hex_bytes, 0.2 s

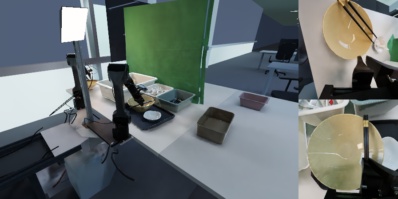R -57 480 1001, 37 89 27, 60 -1 -80, 10. L -641 422 1505, 11 87 47, 71 -40 58, 16. Camera 572, 0 40 91, 100 -1 0

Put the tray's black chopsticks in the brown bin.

82E7FA7B47FA7F380FFFF78F8257C17DA7E68CADA2
